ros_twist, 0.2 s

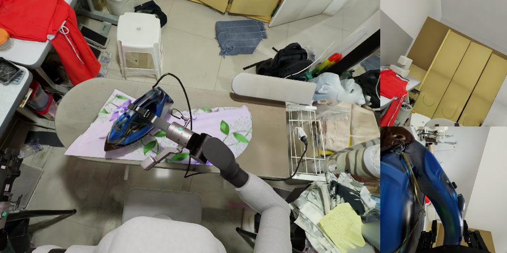R 422 143 171, 42 90 -15, -2 17 99, 40. L 245 483 139, 99 -2 15, -9 -87 49, 26. Camera 150 20 863, 33 -8 -94, 9 -99 12

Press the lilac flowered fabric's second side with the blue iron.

right_twist: {linear: {x: 0.007, y: -0.265, z: -0.002}, angular: {x: 0.00, y: 0.00, z: 0.00}}
right_gripper: {position: 0.000}
left_twist: {linear: {x: 0.000, y: 0.000, z: 0.000}, angular: {x: 0.00, y: 0.00, z: 0.00}}
left_gripper: {position: 0.026}
